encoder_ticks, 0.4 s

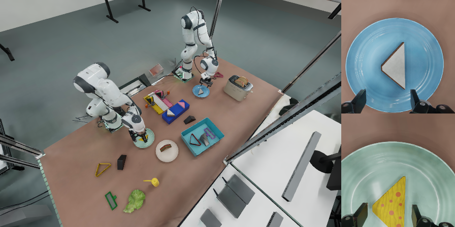R joints 27 5 -8 -163 -2 169 122, 337 -411 22, 0 0 -100, -98 20 0, 65. L joints 14 -12 -25 -162 -8 144 60, 322 473 92, -13 4 -99, -89 -44 10, 65. Camera 871 -572 1204, -40 38 -83, 68 73 0
2352,2103,1954,191,2024,3968,3441,65,2207,1912,1761,201,1961,3688,2730,65

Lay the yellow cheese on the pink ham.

2347,2127,1960,204,2037,3976,3423,65,2207,1912,1761,201,1961,3688,2730,65
